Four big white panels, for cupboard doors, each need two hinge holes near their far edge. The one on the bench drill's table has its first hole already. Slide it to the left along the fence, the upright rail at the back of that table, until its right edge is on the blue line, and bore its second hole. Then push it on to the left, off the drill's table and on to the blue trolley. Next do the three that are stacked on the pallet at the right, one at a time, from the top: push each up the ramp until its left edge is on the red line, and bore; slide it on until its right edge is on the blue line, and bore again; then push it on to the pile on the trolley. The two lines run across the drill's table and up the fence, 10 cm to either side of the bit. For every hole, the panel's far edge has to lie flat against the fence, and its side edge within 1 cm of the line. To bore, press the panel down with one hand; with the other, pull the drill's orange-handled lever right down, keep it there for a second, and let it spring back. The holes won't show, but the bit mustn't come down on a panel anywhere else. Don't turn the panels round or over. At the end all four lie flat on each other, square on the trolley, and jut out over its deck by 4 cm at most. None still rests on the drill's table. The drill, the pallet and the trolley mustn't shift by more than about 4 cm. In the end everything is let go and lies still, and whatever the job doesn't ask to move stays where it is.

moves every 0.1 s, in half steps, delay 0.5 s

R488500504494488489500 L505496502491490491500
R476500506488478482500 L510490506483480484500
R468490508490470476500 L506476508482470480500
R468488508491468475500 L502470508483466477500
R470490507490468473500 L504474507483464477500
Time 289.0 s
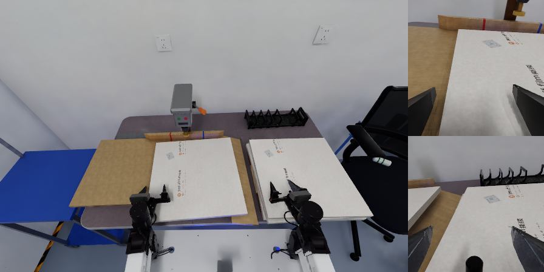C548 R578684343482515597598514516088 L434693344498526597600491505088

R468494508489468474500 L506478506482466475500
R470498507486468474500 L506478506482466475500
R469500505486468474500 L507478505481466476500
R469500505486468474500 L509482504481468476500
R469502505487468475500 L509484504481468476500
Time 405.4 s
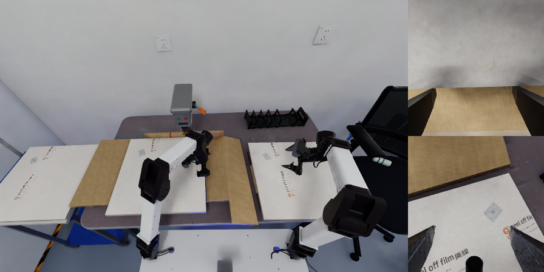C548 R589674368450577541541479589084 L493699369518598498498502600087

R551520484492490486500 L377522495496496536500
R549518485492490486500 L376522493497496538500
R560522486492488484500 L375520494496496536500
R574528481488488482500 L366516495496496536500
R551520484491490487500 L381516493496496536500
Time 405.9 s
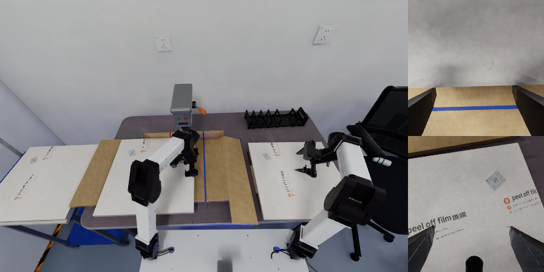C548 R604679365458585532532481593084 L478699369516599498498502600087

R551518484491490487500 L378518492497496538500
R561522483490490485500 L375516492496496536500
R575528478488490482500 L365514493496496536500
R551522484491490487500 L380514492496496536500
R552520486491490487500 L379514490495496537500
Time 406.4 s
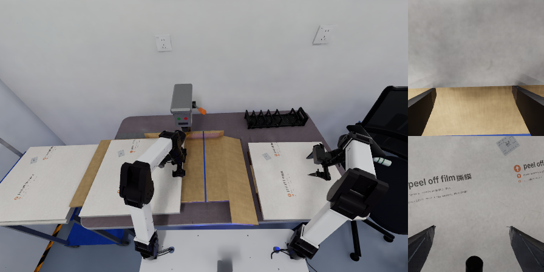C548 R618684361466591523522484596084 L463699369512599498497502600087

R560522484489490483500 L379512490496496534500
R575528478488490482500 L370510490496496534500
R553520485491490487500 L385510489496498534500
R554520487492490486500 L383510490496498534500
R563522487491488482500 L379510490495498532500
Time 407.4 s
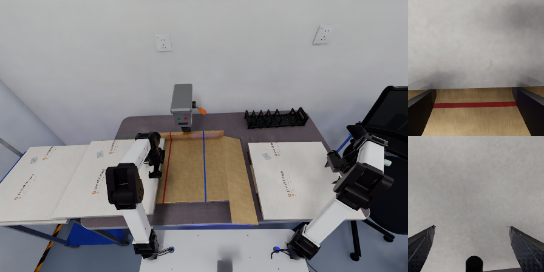C548 R645693355486599506506495600084 L433700368503600498497502600087

R555522493496498493500 L389506491495496532500
R554520499497498495500 L386504490495496532500
R562522501 L384502491495498530500
R572530495496500497500 L374502493495498530500
R550524492 L390502493496496531500
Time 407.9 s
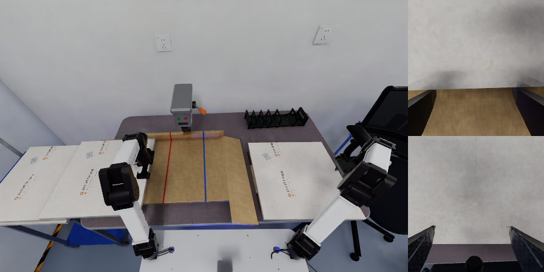C548 R660698353495600501500500600084 L418701367499600498497502600087

R520514494 L389500491496496531500
R501506497 L385498493494498528500
R499506498 L394500493495496525500
R499506498 L392498492497496529500
R499506498 L393496491496498527500
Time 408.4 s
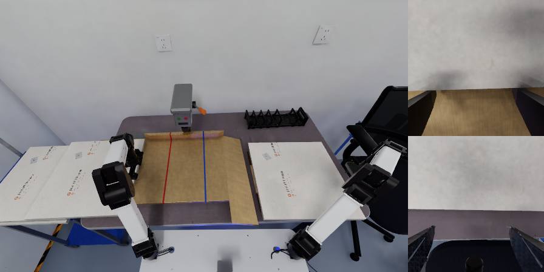C548 R675703353499600500500500600084 L403701366494600498496502600087

R499508498 L388496494496496527500
R499508498 L383496492496496527500
R497506499 L380496492494496528500
R499504498 L382498488494498528500
R499504498 L386498486494498526500
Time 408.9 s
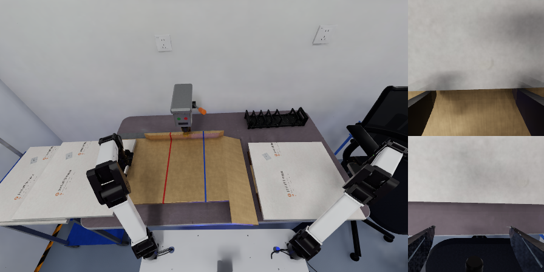C548 R677703352499600500500500600084 L389702366491600497496502600087

L388496490494498523500
L384496491495496525500
L381496489495496530500
L378494488496496531500
L401494489495496530500
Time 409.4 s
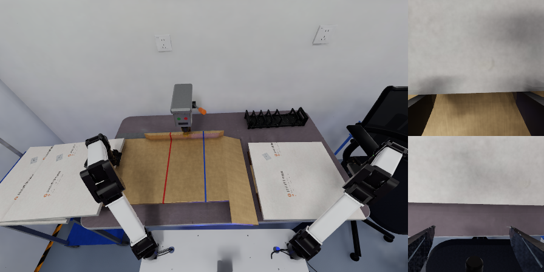C548 R677704352499600500500500600084 L372701366486599498496502600087

L397494489496496531500
L393494491496496531500
L383494490496496531500
L378492488495494537500
L387490488494494540500
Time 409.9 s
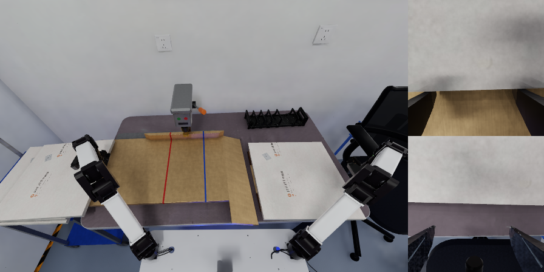C548 R677704352499600499500501600084 L355701365480598497497502600087

L403490488495494537500
L426492489497494529500
L434492490498494526500
L434492490498494526500
L432492491496494527500
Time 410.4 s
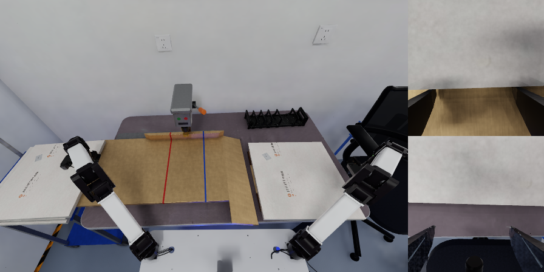C548 R677704352499600499500501600084 L340702365470595497497502600087

L431490489496494527500
L434490490498494526500
L435490489498494526500
L451492492499494519500
L474504502498500510500
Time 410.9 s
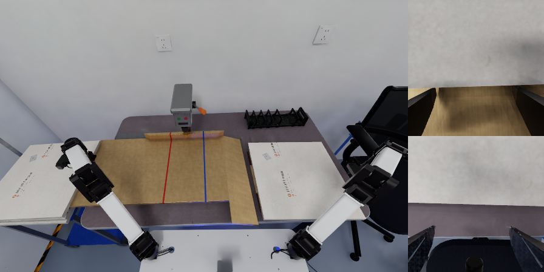C548 R677704352499600499500501600084 L333702365463593497497502600087

L489508508
L492508506
L496508505
L496510505
L496510505
